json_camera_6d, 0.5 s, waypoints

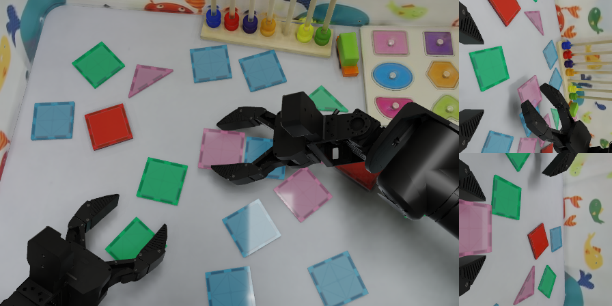R -18 -9 762, -84 9 53, 11 -93 34, 74. L -141 97 702, 44 -49 75, 85 49 -18, 87. Camera 752, 0 -34 -94
{"right": {"position": [-0.018, -0.009, 0.762], "rotation": [-0.524, -0.350, -0.777, 0.113, -0.932, 0.344], "gripper": 0.074}, "left": {"position": [-0.141, 0.097, 0.702], "rotation": [0.281, -0.718, -0.637, 0.851, 0.493, -0.181], "gripper": 0.087}}

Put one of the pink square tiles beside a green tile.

{"right": {"position": [-0.017, -0.003, 0.780], "rotation": [-0.521, -0.353, -0.778, 0.115, -0.931, 0.345], "gripper": 0.064}, "left": {"position": [-0.142, 0.097, 0.702], "rotation": [0.281, -0.719, -0.636, 0.851, 0.493, -0.181], "gripper": 0.088}}
